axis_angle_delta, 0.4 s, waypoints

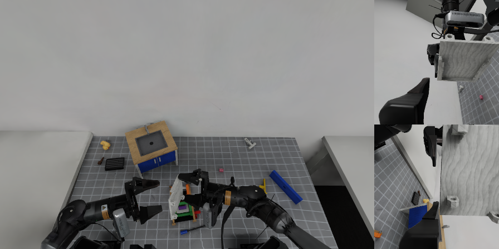R 161 -11 351, 22 96 -17, 39 7 92, 83. L 124 67 365, 27 -96 -7, -38 -4 -92, 99. Camera -78 -27 965, 63 1 -78, 1 -100 0

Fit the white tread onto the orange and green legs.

right position: -0.2 0.0 0.3; rotation: 0.94 0.00 0.35 0.7; gripper: 4.3
left position: -0.5 -2.3 0.5; rotation: -0.58 0.02 -0.82 1.8; gripper: 9.9
